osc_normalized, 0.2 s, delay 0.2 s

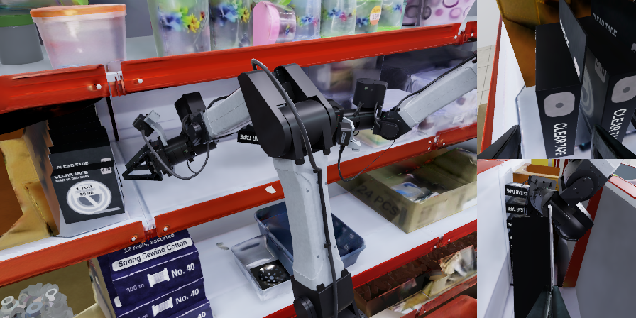R 365 117 456, 14 99 5, -12 -3 99, 2. L 424 519 415, 20 94 -29, 96 -24 -11, 50. Camera -257 573 758, 81 -37 -45, -43 -90 -4

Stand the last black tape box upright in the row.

[0.000, 0.000, 0.000, 0.000, 0.000, 0.000, 1.00, 0.002, -0.001, -0.003, 0.000, 0.000, 0.000, -0.02]
